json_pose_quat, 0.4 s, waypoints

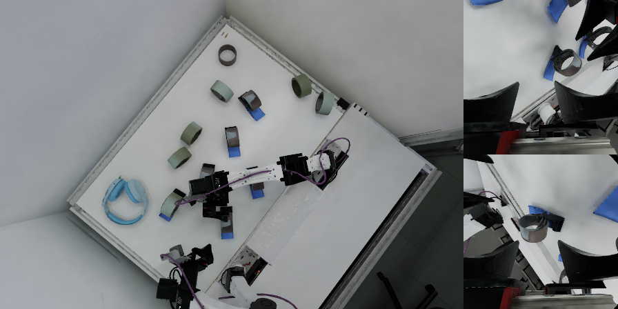R 215 132 108, -37 59 -72, 49 -53 -69, 91. L 192 310 116, 39 -55 -74, -32 -83 45, 81. Camera 292 -6 1184, 4 -6 -100, -78 -62 1
{"right": {"position": [0.215, 0.132, 0.108], "rotation": [0.367, -0.871, -0.317, 0.081], "gripper": 0.091}, "left": {"position": [0.192, 0.310, 0.116], "rotation": [0.270, 0.927, -0.102, 0.240], "gripper": 0.081}}

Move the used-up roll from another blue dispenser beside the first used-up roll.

{"right": {"position": [0.196, 0.130, 0.110], "rotation": [0.360, -0.872, -0.311, 0.117], "gripper": 0.092}, "left": {"position": [0.161, 0.272, 0.092], "rotation": [0.269, 0.859, -0.285, 0.330]}}
